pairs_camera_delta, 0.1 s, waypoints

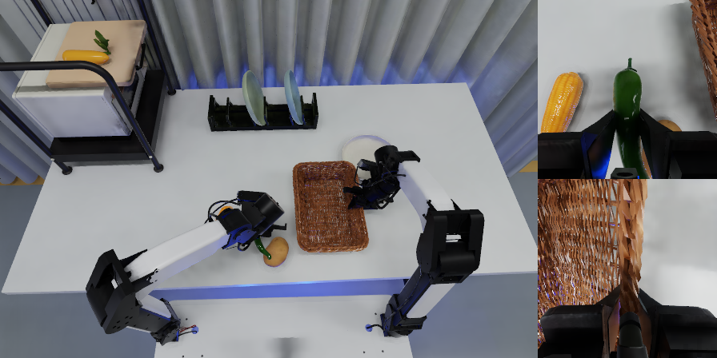R 248 84 958, -41 49 77, 91 21 35, 9. L -33 119 899, 8 2 100, 99 8 -8, 25. Camera 947, -2 -51 -86

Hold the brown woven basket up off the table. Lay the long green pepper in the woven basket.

R: position x=-4 y=-15 z=-5 rotation rx=+0.2 ry=-6.2 rz=-6.3 grip=-9 | L: position x=+29 y=-29 z=-30 rotation rx=-0.8 ry=+5.7 rz=+9.6 grip=-25
